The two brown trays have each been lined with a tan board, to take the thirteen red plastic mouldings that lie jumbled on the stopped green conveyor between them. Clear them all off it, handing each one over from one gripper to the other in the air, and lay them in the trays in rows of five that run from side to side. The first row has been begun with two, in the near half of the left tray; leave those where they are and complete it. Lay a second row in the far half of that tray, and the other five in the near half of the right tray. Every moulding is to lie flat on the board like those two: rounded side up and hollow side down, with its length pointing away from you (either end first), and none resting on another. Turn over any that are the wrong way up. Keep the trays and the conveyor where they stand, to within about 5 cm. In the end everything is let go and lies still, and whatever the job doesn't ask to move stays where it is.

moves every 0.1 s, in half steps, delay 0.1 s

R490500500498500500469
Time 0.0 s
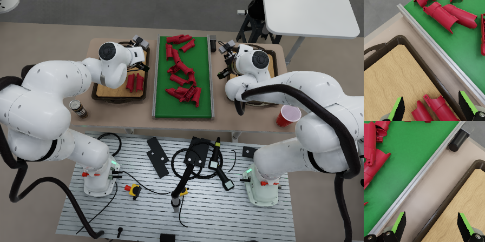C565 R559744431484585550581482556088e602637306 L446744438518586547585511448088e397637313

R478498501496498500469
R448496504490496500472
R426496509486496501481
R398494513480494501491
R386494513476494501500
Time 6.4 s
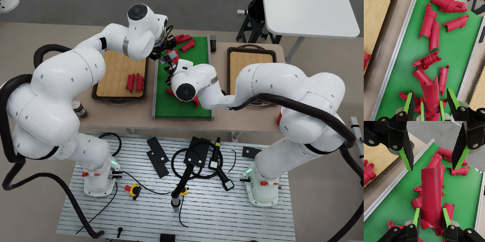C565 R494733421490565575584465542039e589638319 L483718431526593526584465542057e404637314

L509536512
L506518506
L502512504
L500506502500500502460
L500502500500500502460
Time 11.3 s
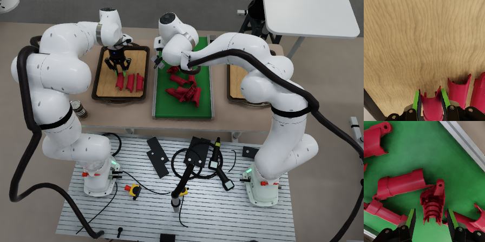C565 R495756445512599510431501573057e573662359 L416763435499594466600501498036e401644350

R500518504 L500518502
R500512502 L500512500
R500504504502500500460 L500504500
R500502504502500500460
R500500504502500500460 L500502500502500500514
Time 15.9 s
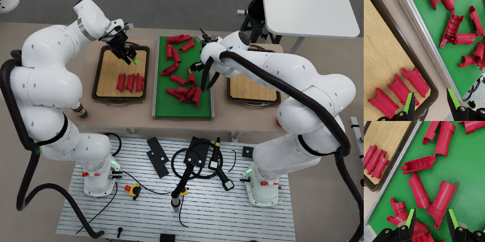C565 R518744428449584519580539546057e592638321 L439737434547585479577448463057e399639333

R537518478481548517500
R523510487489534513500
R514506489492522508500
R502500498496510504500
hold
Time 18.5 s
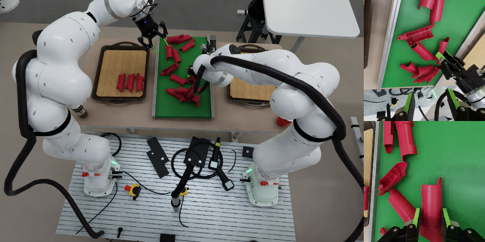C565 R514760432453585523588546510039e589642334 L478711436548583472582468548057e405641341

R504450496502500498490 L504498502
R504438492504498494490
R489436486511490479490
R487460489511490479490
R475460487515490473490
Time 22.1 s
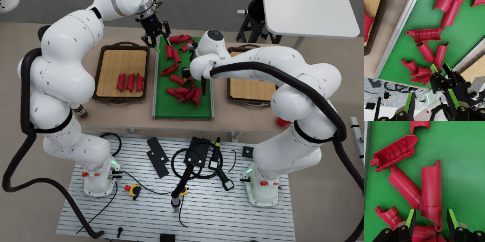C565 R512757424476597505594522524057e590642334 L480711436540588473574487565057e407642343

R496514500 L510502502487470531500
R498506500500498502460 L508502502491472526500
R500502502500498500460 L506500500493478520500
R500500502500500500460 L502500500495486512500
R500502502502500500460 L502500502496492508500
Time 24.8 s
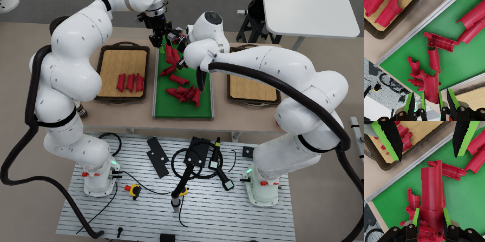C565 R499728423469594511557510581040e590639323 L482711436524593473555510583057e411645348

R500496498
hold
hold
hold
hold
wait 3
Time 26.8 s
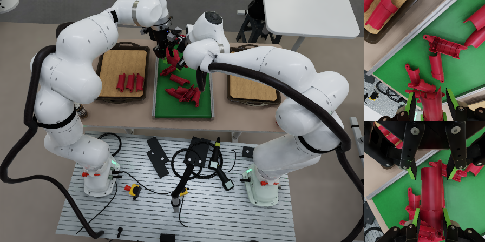C565 R499728422469594511555509583040e590639322 L485726432521595475556510582049e412644347

L500502500500500500460
L500502500500500500464
L500502500500500500464
R500498500500500500517 L500502500500500500464
R500498500500500500517
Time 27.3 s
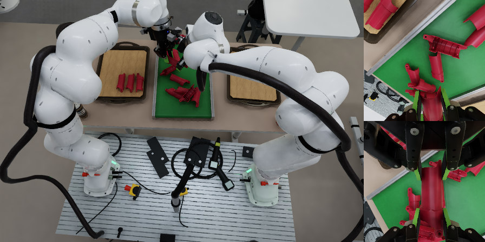C565 R499728422469594511555509583040e590639322 L485726432521595475556510582036e412644346

R504488500500500500517 L488500507
R508478498500500500512 L479500515
R512468495 L463504516502504498490
R512464495498496498500 L454508510502510498490
R506480508500484492500 L426522503502522500490
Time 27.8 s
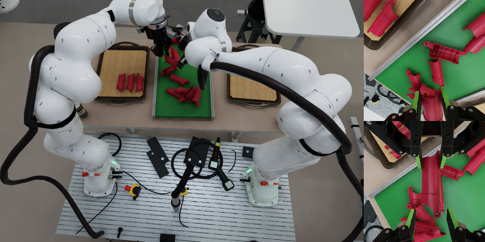C565 R501723422469594512555508583057e590639321 L479727435521595475558509581036e411644347

R501500520501474488500 L406530502502532500490
R492526538503462480500 L386542499502538498490
R484538547503450476500 L378546498502542496490
R478546553501444474500 L374548496504546496490
R480548555499444474500 L376548496502546496490
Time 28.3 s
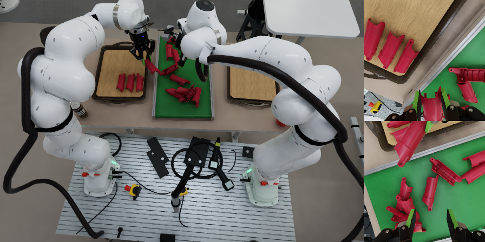C565 R500726429481598506525499597057e588642333 L453737435513595471581506558036e406643344

R480550555497442474500 L378548496502544496490
R476548555495442476500 L378548496500544496490
R478550555493442478500 L378546498500546496490
R481550557491442478500 L380546497498544496490
R482542549489452480500 L398540499498538494490
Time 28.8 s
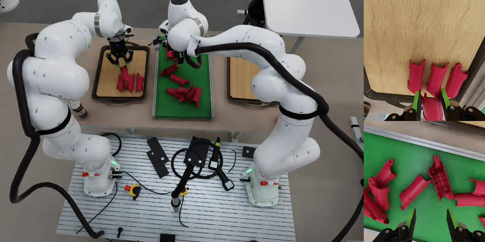C565 R495740442501600498470503595057e579658358 L420749434504594467598503520036e401642344

R484534543489460484500 L414536500498532494490
R491520530494474490500 L446520500500520498490
R497510520496484494500 L466512500500512500490
R502502510498494496500 L488504499500506500490
R504500506 L496502500
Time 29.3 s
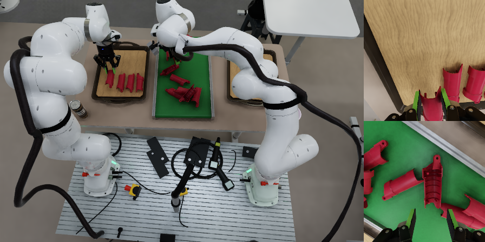C565 R492747449512599493445513583057e568675369 L404756434500594466600500499036e399643346

R502502504
hold
R502502502
R504502504
hold
hold
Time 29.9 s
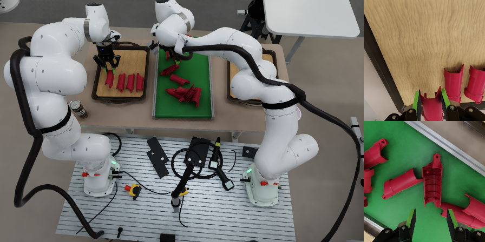C565 R492747449513599493446513583057e567677369 L404756434499594466600500499036e399643346

hold
hold
R500514500 L498512500
R502528500500500502500 L498524502502500500490
R502546500502498504500 L500538502
R504554500 L500544502502502500490
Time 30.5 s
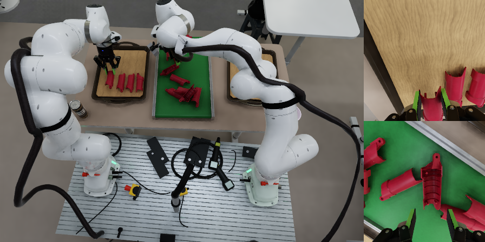C565 R492751449512599493446513583057e568677369 L404759435500594466600500499036e399643347

R506544494 L500536500
R504532494 L500530502
R502518498 L500518500
R502512500 L500512500
R502506500502502502460 L500506498
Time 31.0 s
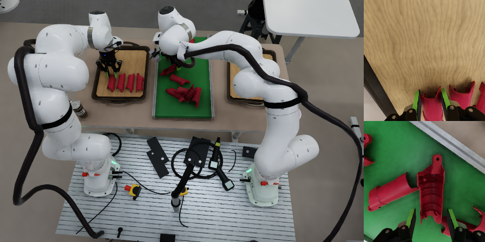C565 R493760449512599493445512583057e570676370 L404767435499594467600500498036e399644350

R502502500500502502460
R502500500500500500460 L498500498502500500514
R502498498500500500460 L498500498502500500507
R500500500500500500463 L498500498500500500507
R500500500500500500463
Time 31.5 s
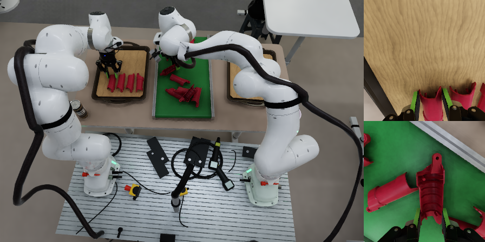C565 R493761449511599494445512583038e570675370 L403767435499594467600500498042e399644350

R500486500500500500463 L500486500
R500470500 L500470502
R500448498500504504490 L506450500502500496515
R498438494500508508490 L512440497504502492515
R497436484499526522490 L538436494509504474512
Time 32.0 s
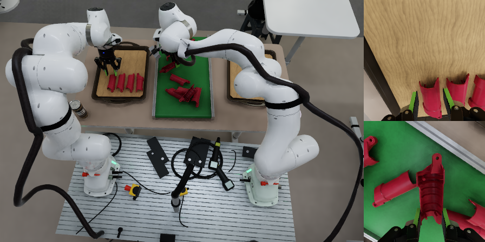C565 R493754449509599494447510584038e572672368 L404760435501595468600499498050e399643347

R495440472498540534490 L558436491512506457500
R498448466496548544490 L582436490519508441500
R498454462492550546490 L594434490525510433500
R494462460486552549490 L604436491529508429500
R496464462482550547490 L598442490531506431500
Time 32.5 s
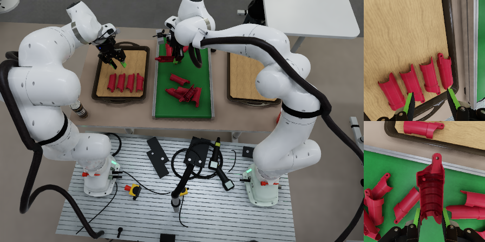C565 R491738443473596493482502598038e585656358 L423743434542589481589456487057e397639333

R496464462476548547490 L598444492533506432500
R494462462474544547490 L600442493535506432500
R494462464470542547490 L602438493537504434500
R494462464468540547490 L598438494537500434500
R494460464464536548490 L598438492537498434500
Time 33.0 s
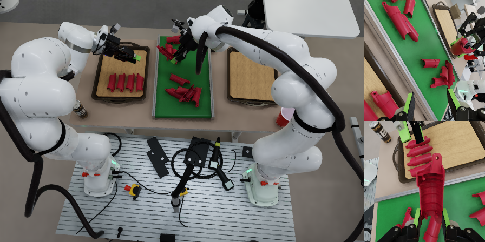C565 R489730435436577492517524596038e593646344 L446729433582557498553423465057e397637324

R496460466460532548490 L596438492537498434500
R497462468460526544490 L580448496534496446500
R497464472464522540490 L566458499528494455500
R497474478475514527490 L544470498519496469500
R499482484485508519490 L528482499511496479500
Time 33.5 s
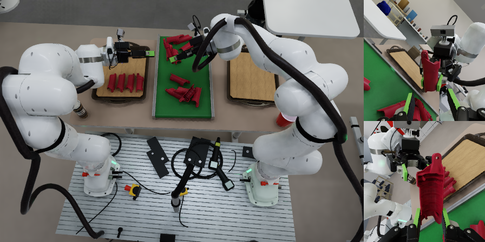C565 R488719427409540493523566572038e594642335 L469713430599504511510421439057e397638326

R500492494492504508490 L510494502504498494500
L504494500
hold
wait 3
L510500502502502498500
L520500503502504498500
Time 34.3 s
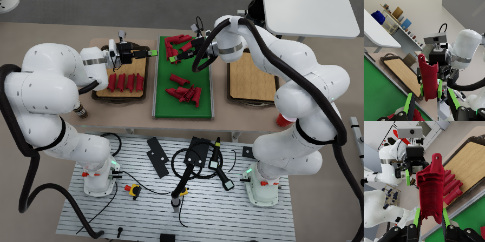C565 R488718426406535493521571568038e593641334 L472712430599498512506423437057e398638329

L541500510504510494500
L551500516506512492500
L551500514506508492500
L542500510
L534494502
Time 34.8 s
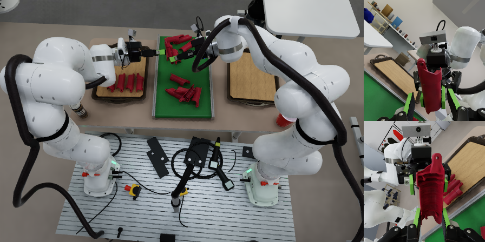C565 R488718426406535494521571567038e593641333 L482712432600493504498425434057e400640337

L530496505
L520498503
L512500503
L506500504500500500460
L502500504500500500460
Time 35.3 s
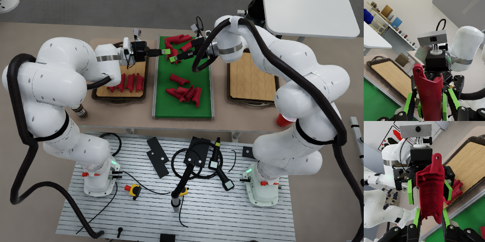C565 R488718426406535494521571567038e593641333 L488711432600493505498425434056e402640337

L502500502500500500460
L500502500500500500460
L500502502500500500461
L500502502500500500461
R500500500500498500520 L500502500500500500461
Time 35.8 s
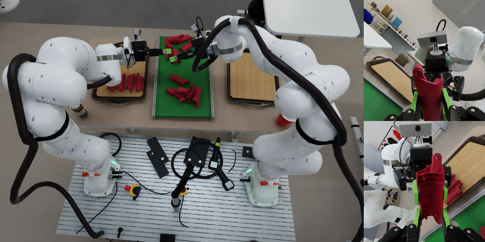C565 R488718426406535494522571567038e593641333 L488711433600493505498425434039e402640337

R500498500500498500520
R508496500500498500520 L486504501
R516494503500500500513 L472506499
R532492503 L454512496496502506490
R540488500 L446518492491502514490
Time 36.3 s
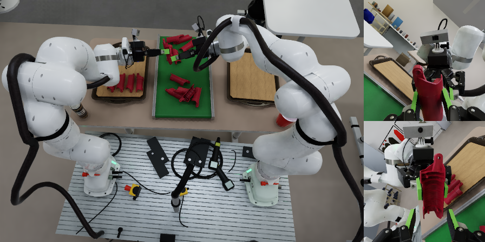C565 R490717426406534493521570568057e593641333 L484713433600495505499425434039e401640337

R534500502501500488500 L424528491483502531490
R520512503505498480500 L403538488478502545490
R504532506508498466500 L381550487471500557490
R500542508510496458500 L375556486467498562490
R494552510512494447500 L373560486467496566490
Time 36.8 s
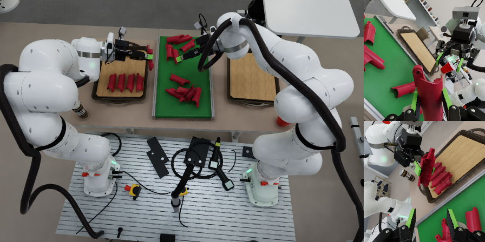C565 R496720427414550494531562572057e593640329 L461724431595531502528418450039e397638328

R489554513512494445500 L371558486469494565490
R487560517513494443500 L369558488471490565490
R487562517513492443500 L371558488471488565490
R485560517511490443500 L371560488473486567490
R485558519509490444500 L371560488477484569490
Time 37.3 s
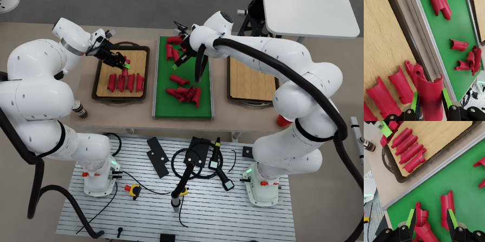C565 R494734428448586497549533581057e591643337 L426740428561579493576439475039e396637322

R487558519507492444500 L373560488481482567490
R487554519507492444500 L375558488481482567490
R487544517506492454500 L395548491487484557490
R489534517504494462500 L414538496490486548490
R495520514503496476500 L444524497495490530490
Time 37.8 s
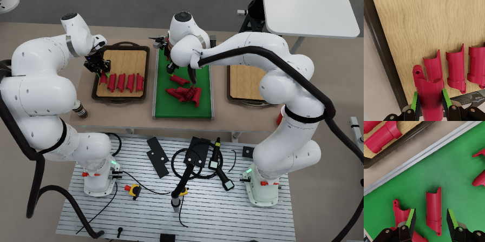C565 R491748431492600500550504586057e584653353 L396754426511598484599488495039e396637326

R494512510503498484500 L462516496497494520490
R496504506502500494500 L486506499500498506490
R498502504 L494502496
R498500504 L502500498
hold
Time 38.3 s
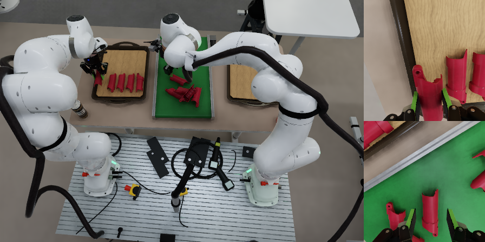C565 R490750432502600501549498587057e579657357 L390757425500598482600500498039e397638328

hold
hold
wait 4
R500516498 L500512498
R498530498 L500524498
R498548498 L500540500
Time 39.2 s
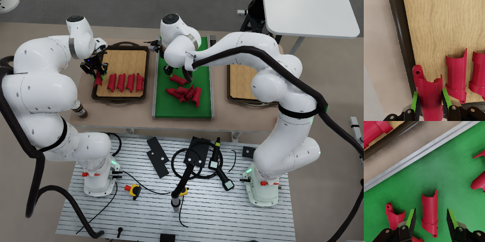C565 R490752432502600501549498587057e579657357 L390758425500598483600500499039e397638328

R498552500 L500546502502500498490
R500544502 L500540502
R500534502 L500532502
R502520502 L500518502
R502514500 L500514502
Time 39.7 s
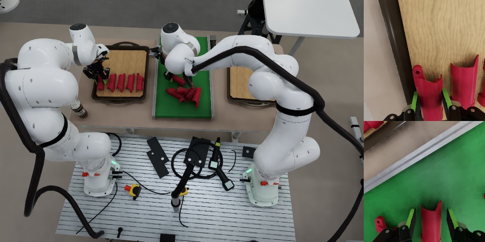C565 R490763432502600501549498587057e578660360 L390767425501599483600499499039e396638332

R500506500500500500460 L500506502
R500502500500500500460
R500500502500500500460 L500502502500500500514
R502500502500500500460 L500500502500500500507
R502500500500500500463 L500500502500500500507
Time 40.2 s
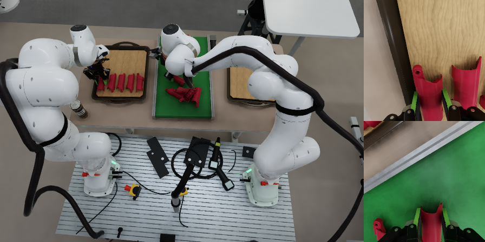C565 R490764432502600501549498587037e578660360 L390768425501599483600499499042e396639333

R500500500500500500463
R500486500500500500463 L500490502
R500472500 L500478500
R504450498500504500490 L504458498498498500511
R506440496500510500490 L508446496498498500511
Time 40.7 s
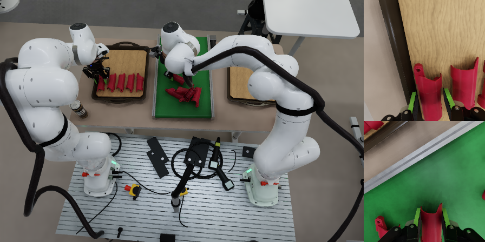C565 R489760432502600501550498587037e578659359 L390766425501599484600499499047e396638332

R516442495500534500490 L532442501500488500509
R524450497498554502490 L552446502502478500500
R530464499500564502490 L584448500502468500500
R528470497500568504490 L598446502502462500500
R530476493500570502490 L610446503502458500500
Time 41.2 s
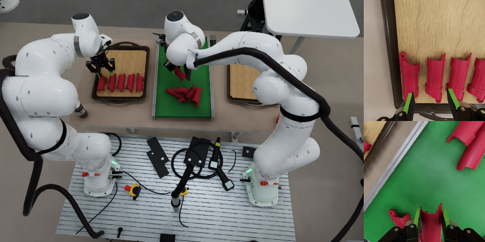C565 R494748432501600500581499559037e580654353 L403752426505599485598498518057e398637324

R528478495500570504490 L610448505500456500500
R530482495500570502490 L610452503500456498500
R528482495500570504490 L612452505500454498500
R528482497498570504490 L612454505500454498500
R528482497498570504490 L612454505498456498500
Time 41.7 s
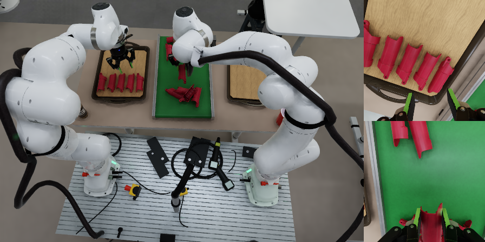C565 R501742431498600500600502497037e583649346 L432739428511599490583496555057e401637322

R530482497498570502490 L612454505496456498500
R530482493498570502490 L612456507496456498500
R530480493496570502490 L612454507496454496500
R530482495496570504490 L612454505496454496500
R528482497496570502490 L610454505496456496500
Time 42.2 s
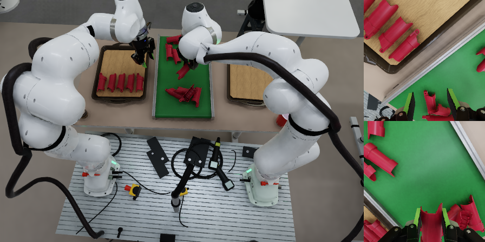C565 R509737431495600499577503436037e586645340 L462727429518598494553496585057e405638325

R530482495496568502490 L612454507496456496500
R528482495496568502490 L608456507494456496500
R530482495496570504490 L604456507494458496500
R528484495496566502490 L586462506494466498500
R526484495494560502490 L570470505496472498500
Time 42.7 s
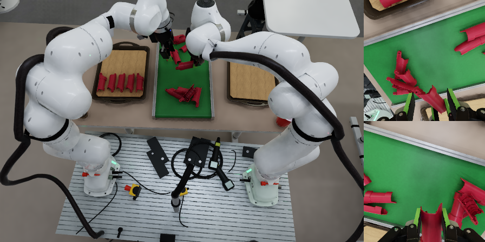C565 R516733431492600500523502403037e589642335 L491716431525597498517498599057e409640333

R518490495496542502490 L542482504496482498500
R512494497498526502490 L528488503498490500500
R506498496500512500490 L508494502
L502496500
hold
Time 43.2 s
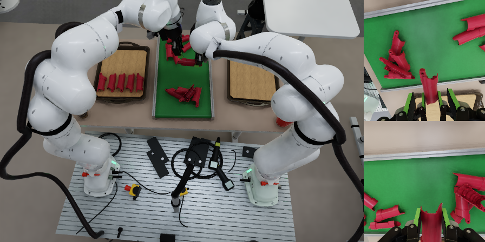C565 R519730431491600500495499400037e590641332 L500712432526597498505500600057e411641338

hold
hold
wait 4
L502510500502500498500
L506522500
L512542497502500496500
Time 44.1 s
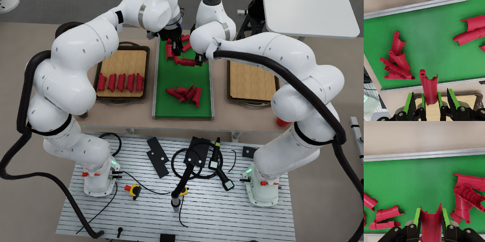C565 R519730431491600500495499400037e590641332 L499713431526597499505500600057e411641338

L516554497500500494500
L518552499
L516544501
L512530501
L508526502
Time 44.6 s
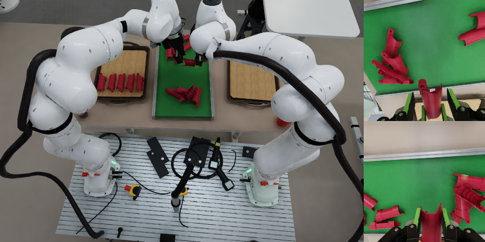C565 R519730431491600500495499400037e590641332 L503725431528596499505500600057e412642339

L506518502
L506510502
L504504502502500500460
L502502502502500500460
L502502500500500500460
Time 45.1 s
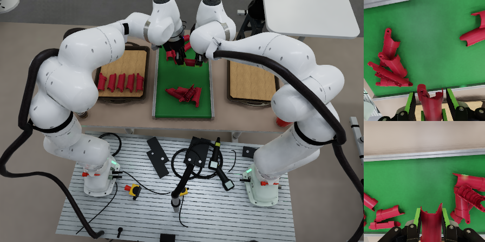C565 R519730431491600500495499400037e590641332 L503728431528596499505500600049e413642340

L502502500500500500460
L502502500500500500461
L502502500500500500461
R500500502500500500520 L502502500500500500461
R500498502500500500520
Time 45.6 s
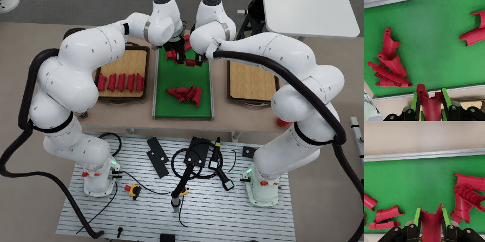C565 R519731430491600500495499400037e590641332 L504728431528596499505499600039e412642340

R500488502500500500520 L488502501
R502478500500500500514 L472502501
R502466498498500500505 L456506510502510500490
R502460502 L455510514502518502490
R491474524502500500500 L441522533500534504490
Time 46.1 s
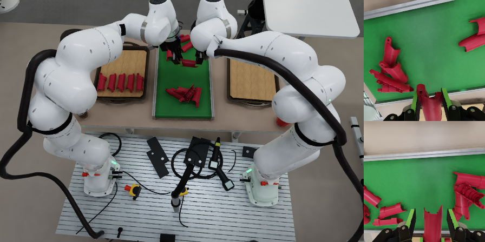C565 R519725431491600500495500400057e590641332 L498729432527596499509499600039e411642340

R484492547506502500500 L428530547500548506490
R470520579510504498500 L415538564498560506490
R460530598512504497500 L411542568498568506490
R453536610514504497500 L411542568498570504490
R455536612514504497500 L409540570496570504490
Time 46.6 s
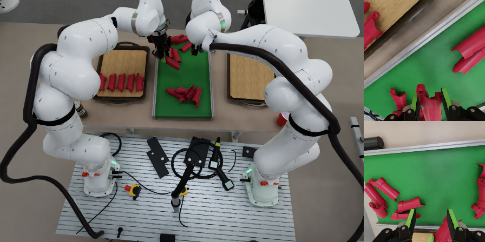C565 R513726448491599509492508401057e586647343 L478739445518597487557500582039e410647352

R455538612514506497500 L409540568494570500490
R455540610514506497500 L413538570492570498490
R455542610514504497500 L411540570490568496490
R455540610514504497500 L411538568488568497490
R460534596512504497500 L427532557490558494490
